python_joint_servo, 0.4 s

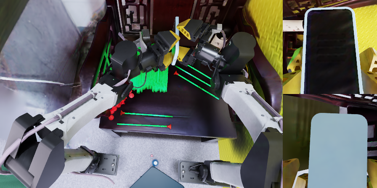R joints 3 91 56 36 -57 91, 417 -70 299, 50 86 1, 0 1 -100, 93. L joints -28 89 54 32 26 -90, 385 -56 292, 59 -81 -3, 2 -2 100, 76. Camera 49 5 711, 36 7 -93, 9 -100 -4
right.servo_j([0.046, 1.596, 0.975, 0.627, -0.995, 1.583])
right.gripper.move(0.093)
left.servo_j([-0.482, 1.550, 0.949, 0.566, 0.458, -1.571])
left.gripper.move(0.076)

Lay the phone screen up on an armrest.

right.servo_j([-0.062, 1.473, 1.093, -0.044, -1.059, 1.123])
right.gripper.move(0.094)
left.servo_j([-0.388, 1.433, 1.028, 0.168, 0.533, -1.337])
left.gripper.move(0.035)
